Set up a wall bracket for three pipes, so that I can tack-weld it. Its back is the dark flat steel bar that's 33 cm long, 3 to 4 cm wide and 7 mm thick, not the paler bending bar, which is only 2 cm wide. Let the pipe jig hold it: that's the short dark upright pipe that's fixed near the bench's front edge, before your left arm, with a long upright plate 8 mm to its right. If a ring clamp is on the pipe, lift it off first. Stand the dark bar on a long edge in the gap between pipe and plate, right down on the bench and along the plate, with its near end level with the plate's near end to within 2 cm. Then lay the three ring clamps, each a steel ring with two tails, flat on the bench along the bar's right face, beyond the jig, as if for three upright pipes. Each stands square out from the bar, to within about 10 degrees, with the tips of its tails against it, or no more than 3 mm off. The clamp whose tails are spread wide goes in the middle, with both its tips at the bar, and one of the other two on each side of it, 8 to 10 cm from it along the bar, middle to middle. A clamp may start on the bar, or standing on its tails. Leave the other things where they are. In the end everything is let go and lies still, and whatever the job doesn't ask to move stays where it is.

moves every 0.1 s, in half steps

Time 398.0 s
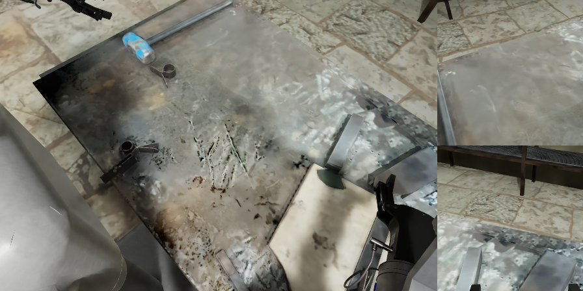C560 R577611294549525583586498450071e483640217 L433614412575559529534503406071e348616333

R456508514480478498500 L518510487499516497495
R411514529459454496500 L538518477498530495495
R397516530449446493500 L544524474497534496491
R398516528449446493500 L545524472497536496494e477458529
R397514530451446494500 L545524472497536494492e473448536
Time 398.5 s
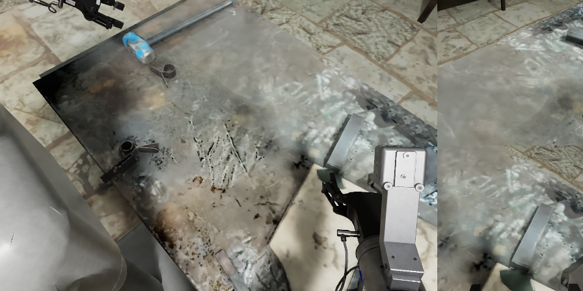C560 R553615301515554583599486491071e502628201 L443617405583555507507501400060e347612338

R398512531451444494500e637376443 L539534476496534498494
R399512529449444493500e642356471 L540532474496534498491
R411518521447448489500 L543524471497536496494
R408512527455448491500 L544522474498536495492e499440559
R408508529459450491500 L544522474498536495494e502424567
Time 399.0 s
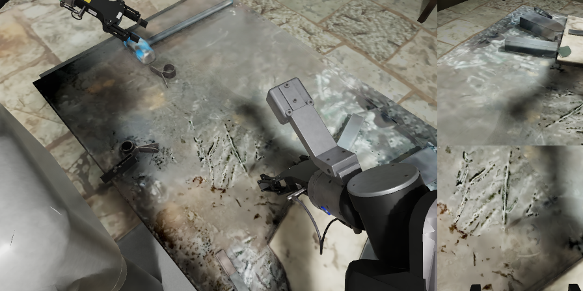C560 R528620307484583554591490541071e531601201 L453622399585550481478500402050e346602348

R404510534469460494495e573406588 L537534475497534501491
R399518534473464494495e554428596 L540530474498534499494
R397528537486474497500 L543524476500536496492
R393536537495484502500 L542522478498536495494e561492559
R382548531502490505500 L528508490499520497500e539488537
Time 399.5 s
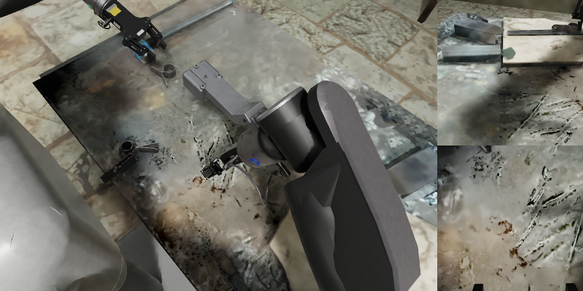C560 R499628317472590533576500564067e542588222 L464630391575547453447499415037e356593364

R387556531505498503500e511472550 L512498502
R374564529509500505500 L503496504
R366566531510498508500
R357568526508496511500e476580573 Le496476507
R362564522507496513500e465586568 Le496472507
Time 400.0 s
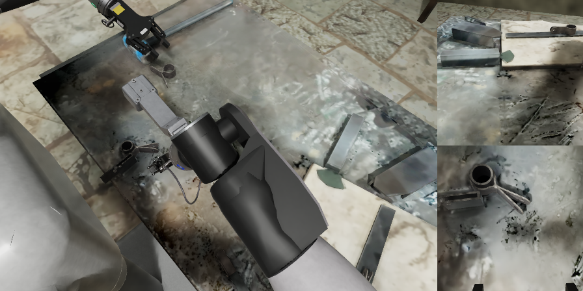C560 R471642326468585541577498564067e540595236 L465629391574547452446500416036e357590366

R373560524508498511500 L496504503
R373558524506498510500
R419536510502498508500
R467512498499498506500e493506512
Re507488504
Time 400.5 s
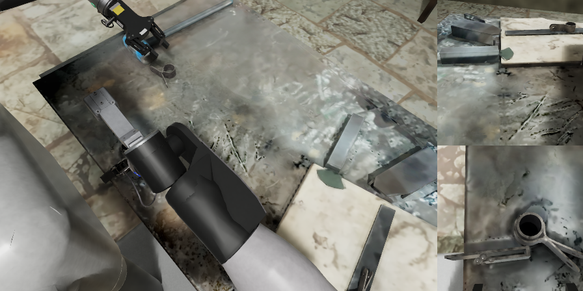C560 R451651329463582544576500565067e532608245 L465630391574547452446500416036e357589367

R507502504
R504502502
hold
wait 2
R481514531497500496495
R459528562492498493495
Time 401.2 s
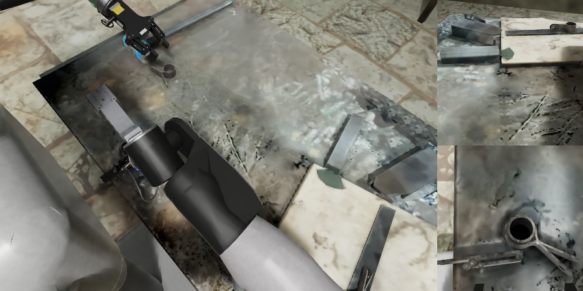C560 R450653334465584543577499564064e531608250 L465630391574547452446500416036e357588367

R441534570491494495492
R443534569492494493494e456480604
R464536544496496495500e479470571
R486538525
R497544505
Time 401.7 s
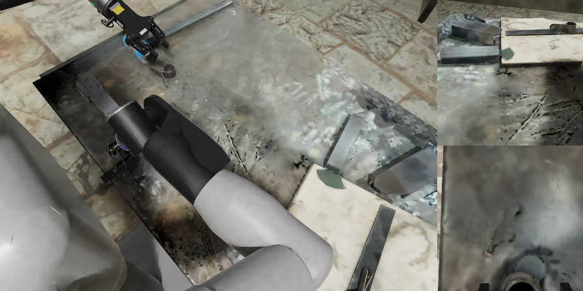C560 R442662345467586538575500566057e523607267 L465630391574547452446500416036e357588367

R496544500e504480514
R496528498498500499460e505480512
R506510501500500496460
R499498502500498500460
R498498499500498500462
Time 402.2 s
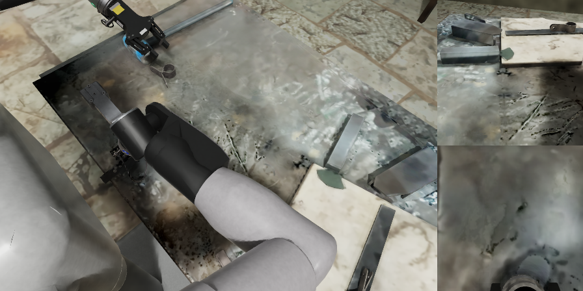C560 R441667345467587537575500566039e524604269 L465630391574547452446500416036e357588367

R500500500500500500462
R497500501500500500462
hold
hold
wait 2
R500482500
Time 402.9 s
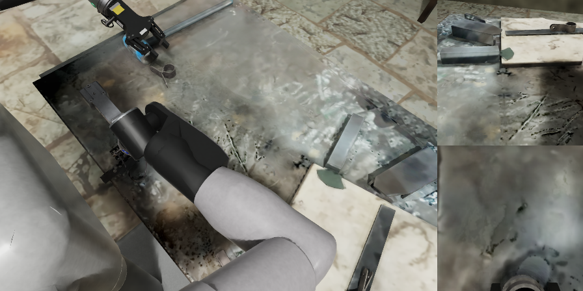C560 R441667345467587537575500566038e524603269 L465630391574547452446500416036e357588367

R500464500
R499446502
R499438502e515454518
R513444498503494499490e530426512
R528454490504486497490
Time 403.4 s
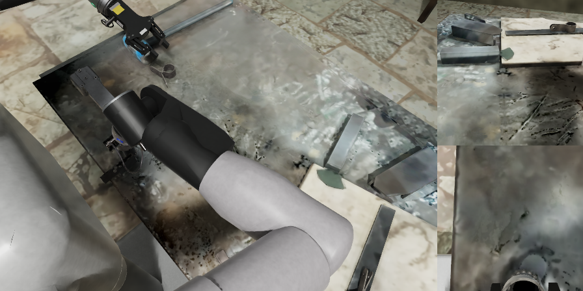C560 R442655344465587536573501568038e528594270 L465630391574547452446500416036e357588367

R574480477502472496490
R606498465501458498490e566382443
R634508460500454496490e558382432
R646508459501454494490e544406433
R640508461501458494490
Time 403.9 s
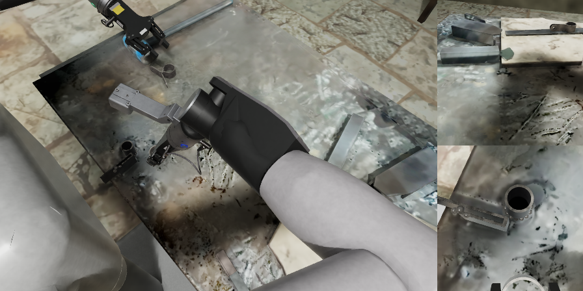C560 R462655335454586522544501590038e539573259 L465630391574547452446500416036e357588367

R630506460500458496490
R627506460499458497490
R626506462501458498490
R614514467501462498490e506508481
R602518469501466498490e503514490
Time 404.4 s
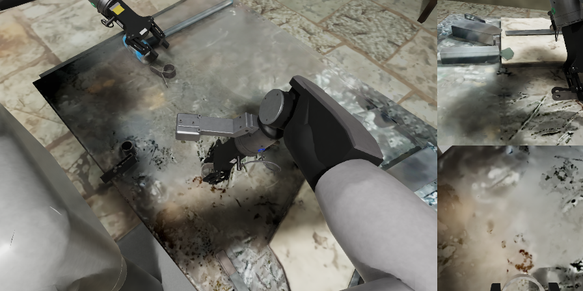C560 R495657323450586500500500600038e542568251 L465630391574547452446500416036e357588367

R557538484500482500490
R526556494
R502550496
R499536497
R498518499
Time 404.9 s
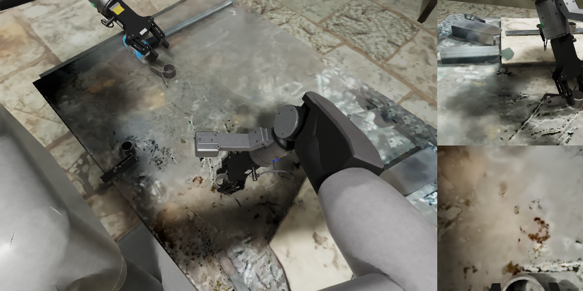C560 R500667321450587498495500600038e542572252 L465630391574547452446500416036e357588367

R498506499e498494508
Re499492506
hold
hold
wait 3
R502500501500498500515
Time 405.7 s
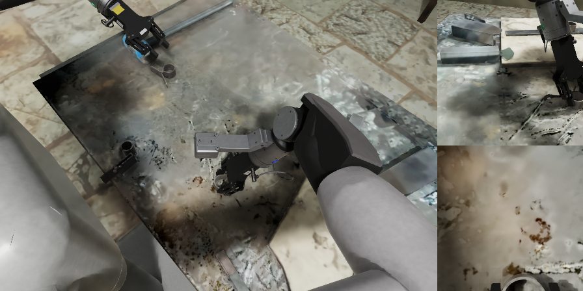C560 R500667321450587498495500600039e542572253 L465630391574547452446500416036e357588367

R502500501500498500515
R500500500500500500512
hold
hold
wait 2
R500462500500500500506
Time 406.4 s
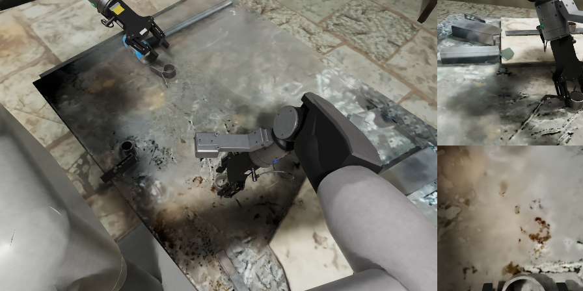C560 R500666321450586497495500600052e542571252 L465630391574547452446500416036e357588367

R500426500500500500506
R520422484501512498507
R539438462499526497500
R564460433496544495500
R580472414497556494500
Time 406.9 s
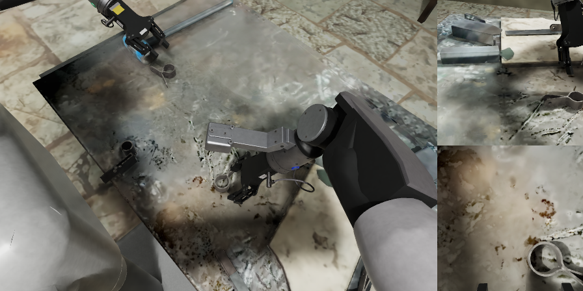C560 R509652312453588507518502598060e544563233 L465630391574547452446500416036e357588367

R587478404496560495500
R584478405496560495500
R585482408497560496500
R585482408498560495500
R585486408497560494500
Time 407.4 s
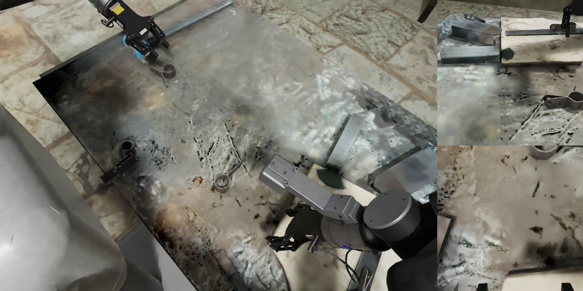C560 R529648290465590524563504578060e537563199 L465630391574547452446500416036e357588367

R582486408497560496500
R583492407497560496500
R583494407496560495500
R583496407497560496500
R585496408498560495500
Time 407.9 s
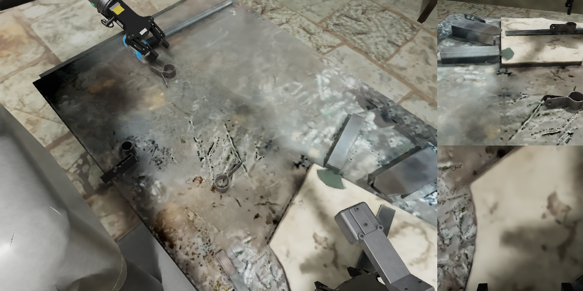C560 R553646263488593534596502529060e519573175 L465630391574547452446500416036e357588367

R587498404496562495500
R586498406496562495500e452498467
R551498444499536497500e474486481
R510508474497510501500
R498504495
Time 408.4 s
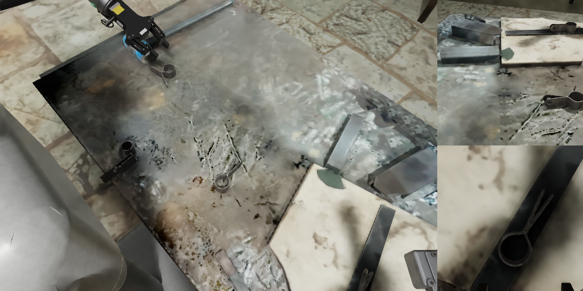C560 R566646249501594535600500497060e511575169 L465630391574547452446500416036e357588367

R499502497
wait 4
R496530523
R492560548
R490568543
R494562527
